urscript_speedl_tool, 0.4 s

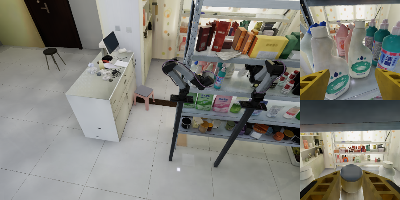R 950 798 1370, 14 -22 97, 99 1 -14, 29. L 488 853 1200, 39 9 92, 92 2 -39, 72. Camera 1031, 0 69 72, 100 0 0

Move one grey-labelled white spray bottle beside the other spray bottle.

speedl(in_tool([-0.023, 0.024, -0.008, -0.10, -0.01, -0.01]), a=5) # right
rq_move(232) # right
speedl(in_tool([0.000, 0.000, 0.000, 0.00, 0.00, 0.00]), a=5) # left
rq_move(59) # left
